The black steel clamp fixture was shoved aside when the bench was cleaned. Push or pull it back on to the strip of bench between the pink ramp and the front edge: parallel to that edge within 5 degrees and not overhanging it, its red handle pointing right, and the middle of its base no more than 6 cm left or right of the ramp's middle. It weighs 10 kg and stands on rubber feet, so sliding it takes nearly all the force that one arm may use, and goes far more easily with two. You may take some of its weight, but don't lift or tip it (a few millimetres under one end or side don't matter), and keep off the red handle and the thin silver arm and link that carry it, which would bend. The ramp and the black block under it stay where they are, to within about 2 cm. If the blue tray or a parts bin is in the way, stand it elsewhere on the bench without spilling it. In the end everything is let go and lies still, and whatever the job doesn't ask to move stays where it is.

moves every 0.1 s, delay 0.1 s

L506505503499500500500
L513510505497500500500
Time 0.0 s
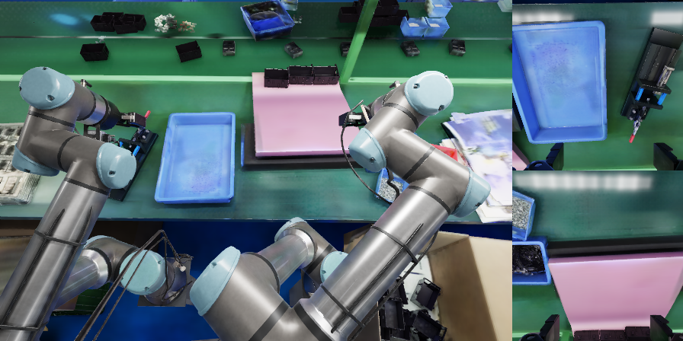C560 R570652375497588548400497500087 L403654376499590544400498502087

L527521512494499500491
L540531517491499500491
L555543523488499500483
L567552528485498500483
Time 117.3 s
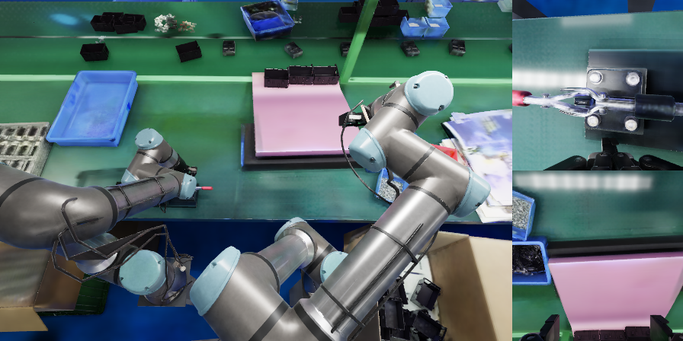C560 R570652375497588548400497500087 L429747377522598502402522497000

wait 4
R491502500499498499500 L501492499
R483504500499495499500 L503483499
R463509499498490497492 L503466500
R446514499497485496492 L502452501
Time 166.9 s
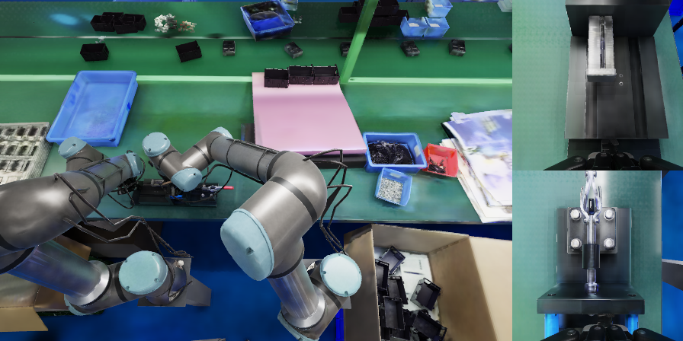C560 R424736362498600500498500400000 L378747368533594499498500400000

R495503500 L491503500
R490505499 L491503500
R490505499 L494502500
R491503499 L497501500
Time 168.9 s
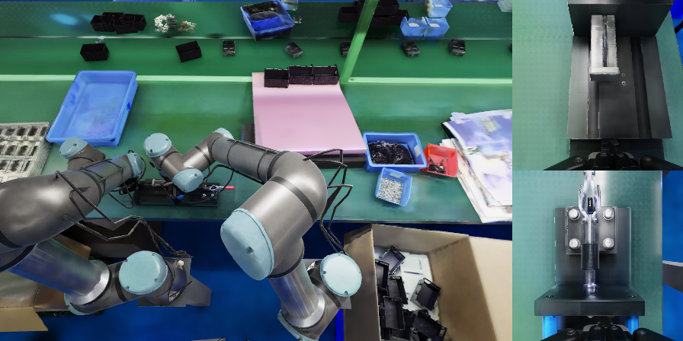C560 R425737362499600500498500400000 L379747369534594499498500400000

R503499500 L502499500
R503500500 L502499500
R503500501 L502499500
R503500501 L502499500
R503500501 L502499500
R503500501 L502499500
R503500501 L502499500
R503500501 L502499500
R522494502 L520494501
R541488504 L539489502
R541488504 L538489502
R535491503 L533491502
R524495502 L522494501
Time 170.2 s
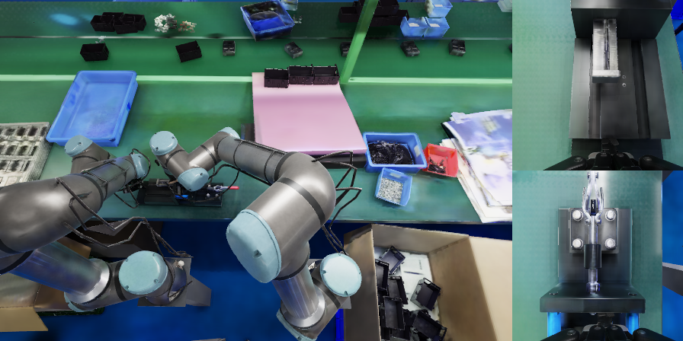C560 R430735363498600500498500400000 L384746370534594499498500400000

R500500500 L500500500500500500500
L500500500
R499501500 L495502500
R498501500 L496501500
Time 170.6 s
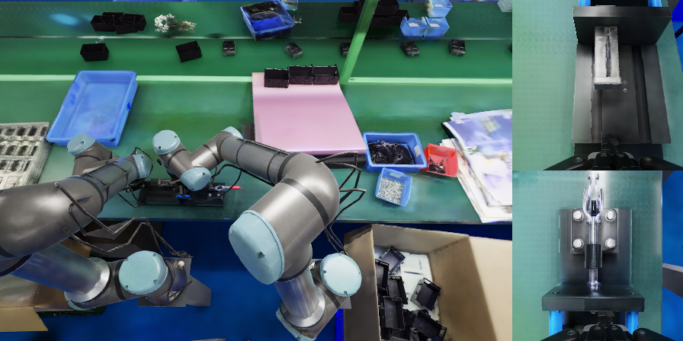C560 R431734363498600500498500400000 L386745370534594499498500400000

R493502500 L497501500
R494502500 L498501500
R495501500
R497501500
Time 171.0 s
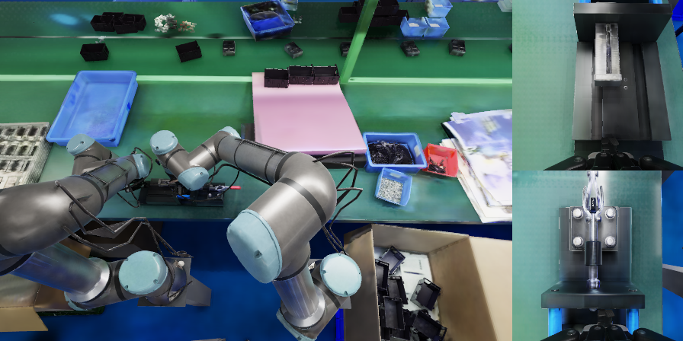C560 R430735363499600500498500400000 L385745370534594499498500400000

hold
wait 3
R502505499 L497503498501500499500
R505510498 L495506496
R505510498 L497509496
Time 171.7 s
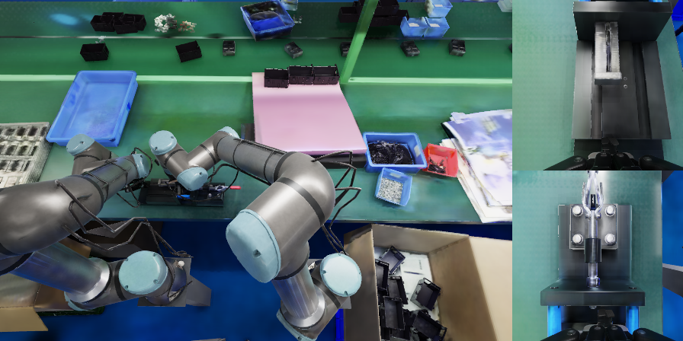C560 R429735363499600500498500400000 L385745370534594499498500400000

R505509498 L500511496
R505504499 L503507497
R506500500 L505503498
R505499500 L505500499
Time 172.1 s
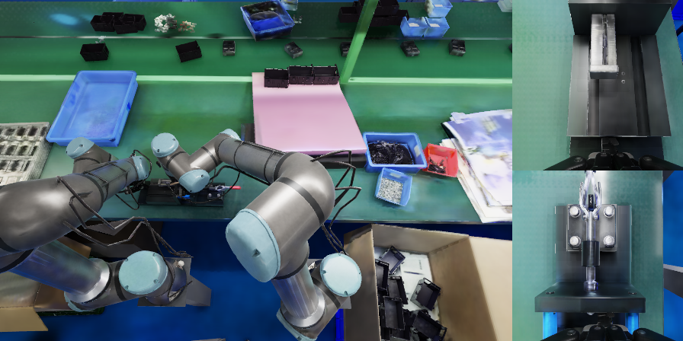C560 R430737362499600500498500400000 L384747369534594500498501400000

R504497501 L504499500
R502497501 L503499500
R502497501 L502499500
R502498501 L502499500
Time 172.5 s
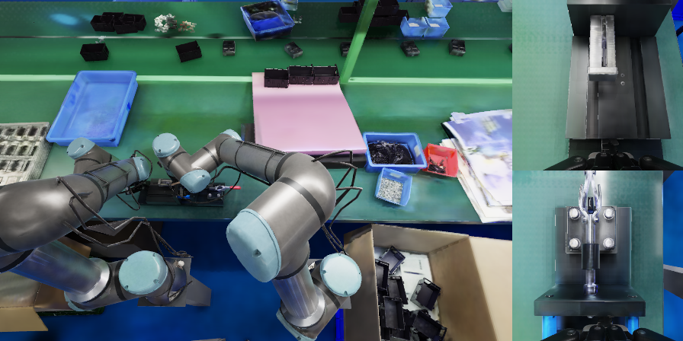C560 R430737362499600500498500400000 L385747369534594500498500400000

R502498501 L502499500
R502498501 L502499500
R502498501 L502499500
R502498501 L502499500
R502498501 L502500500
R502498501 L502500500
R502498501 L502500500
R502498501 L502500500
R521492502 L520494501
R540486504 L538487502
R540487504 L538487502
R500500500 L500500500500500500500
hold
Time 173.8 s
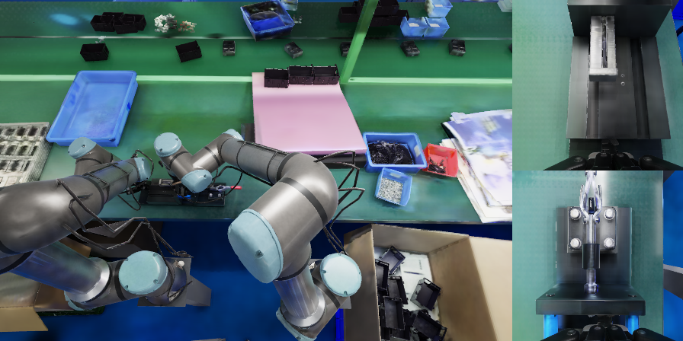C560 R431736362498600500498500400000 L386747369534594500498500400000

R499502500 L502499501
R494503500 L503499501
R494501500 L502499500
R495500500
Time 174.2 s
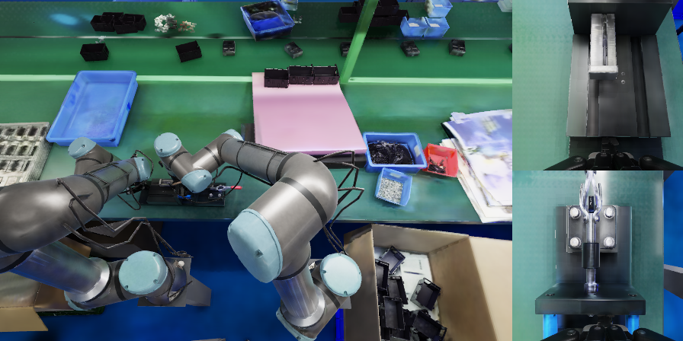C560 R431737362499600500498500400000 L386747369533594500499500400000

R497499500
R498499500
hold
hold
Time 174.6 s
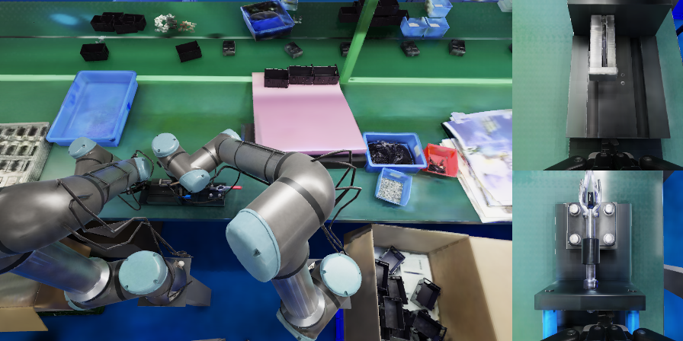C560 R430737362499600500498500400000 L386747369533594500499500400000

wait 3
R503501500 L499502501500501499500
R506502500 L499504501499501498500
R508500500 L501503501
R509498500 L503500501
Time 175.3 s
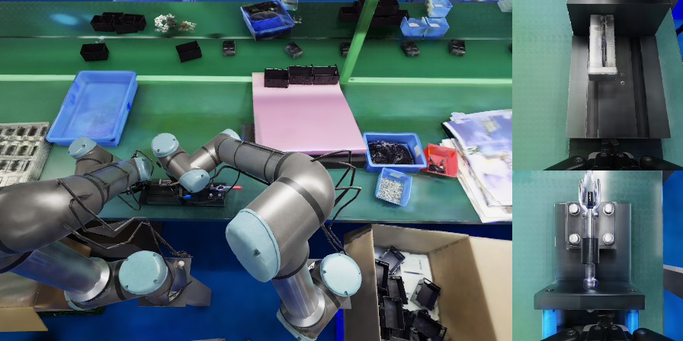C560 R430737362499600500498500400000 L386747369534594500498500400000

R507497501 L503499500
R505498501 L503499500
R503499501 L502499500
R503499501 L502499500
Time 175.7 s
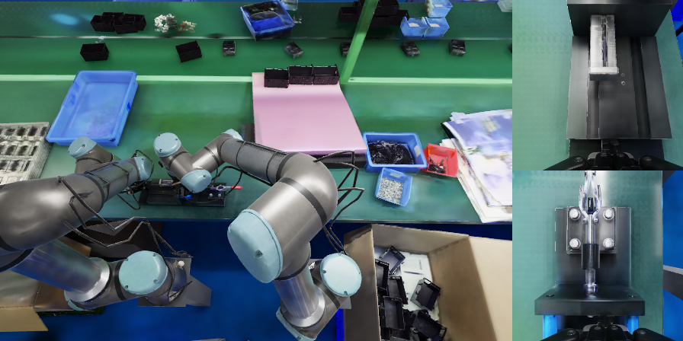C560 R431737362499600500498500400000 L386748369534594499498500400000

R503500500 L502499500
R503500500 L502499500
R503500500 L502499500
R503500501 L502499500
R503500501 L502499500
R503500501 L502499500
R503500501 L502500500
R503500500 L502500500
R503500500 L502500500
R522494502 L520494501
R541488503 L538488502
R541489504 L538488502
R500500500500500500500 L500500500
R500500500 L500500500
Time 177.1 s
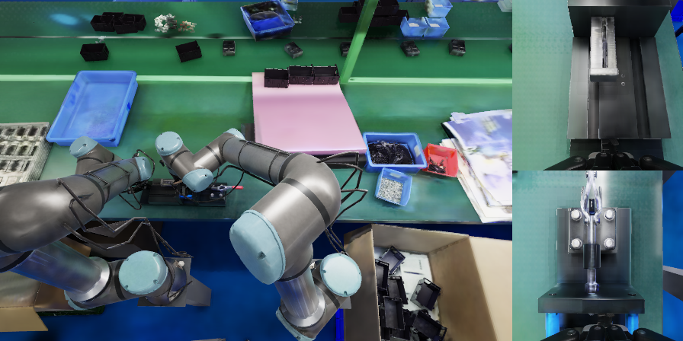C560 R432736362499600500498500400000 L387747369534594499498500400000

R508498500 L498501500
R508498500 L497501500
R505498501 L493503500
R503499500 L494502500
